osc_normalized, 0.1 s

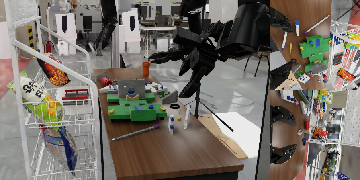R 272 -522 129, 98 -4 -22, -2 -99 12, 65. L 357 153 162, 31 -56 -77, -28 -82 49, 92. Camera 698 1046 438, -20 -94 -29, -98 21 0

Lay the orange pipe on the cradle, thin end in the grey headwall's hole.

[-0.037, -0.056, -0.006, 0.024, -0.051, -0.052, -0.40, 0.000, 0.000, 0.000, 0.000, 0.000, 0.000, -1.00]
